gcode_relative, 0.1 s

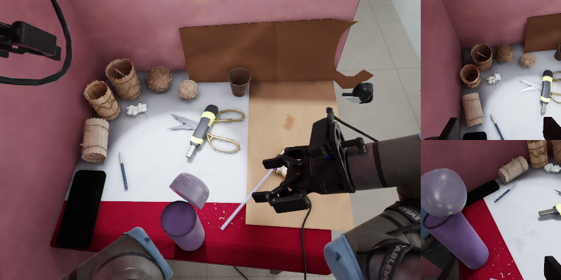R 297 -24 187, -2 86 -51, 92 -18 -34, 88. L 374 356 428, 49 0 -87, 1 -100 1, 88. Camera 75 -3 753, 47 14 -87, 15 -99 -7

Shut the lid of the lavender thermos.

T1 G91 G1 X-6.8 Y12.2 Z-8.5 A0.8 B-2.4 C2.2 S87.6
